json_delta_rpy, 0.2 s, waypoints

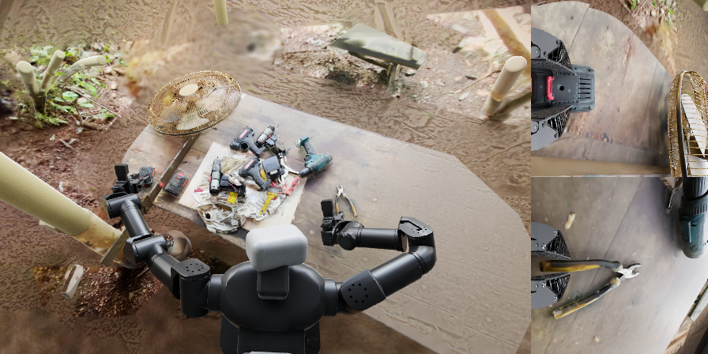R 426 -308 18, 65 -34 -68, -7 -92 38, 17. L 596 674 36, 79 0 -62, 0 -100 0, 43. Camera -103 11 1341, 48 2 -88, 3 -100 -1

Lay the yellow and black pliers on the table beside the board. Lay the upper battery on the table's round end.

{"right": {"position": {"x": -0.8, "y": 1.2, "z": -1.6}, "rotation": {"roll": 0.0, "pitch": 0.1, "yaw": 0.0}, "grip": 0.35}, "left": {"position": {"x": 0.2, "y": -1.0, "z": -0.6}, "grip": 0.62}}
